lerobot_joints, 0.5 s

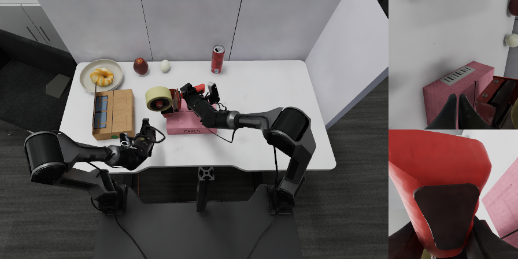R joints 54 106 -58 48 -29 48, 361 42 182, 79 47 -40, -29 -28 -91, 32. L joints -64 76 -16 -91 -40 -46, 228 173 115, 74 -9 -66, 67 2 75, 0. Camera -187 14 934, 46 -1 -89, 0 -100 1
{"right_j1.pos": 54.1, "right_j2.pos": 105.6, "right_j3.pos": -57.6, "right_j4.pos": 48.3, "right_j5.pos": -28.5, "right_j6.pos": 47.7, "right_grip.pos": 32, "left_j1.pos": -63.8, "left_j2.pos": 75.9, "left_j3.pos": -16.1, "left_j4.pos": -90.7, "left_j5.pos": -40.2, "left_j6.pos": -46.3, "left_grip.pos": 0}

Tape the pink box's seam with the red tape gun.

{"right_j1.pos": 58.5, "right_j2.pos": 113.2, "right_j3.pos": -58.0, "right_j4.pos": 50.4, "right_j5.pos": -42.7, "right_j6.pos": 64.9, "right_grip.pos": 0, "left_j1.pos": -60.3, "left_j2.pos": 91.8, "left_j3.pos": -30.4, "left_j4.pos": -90.7, "left_j5.pos": -36.8, "left_j6.pos": -43.5, "left_grip.pos": 0}
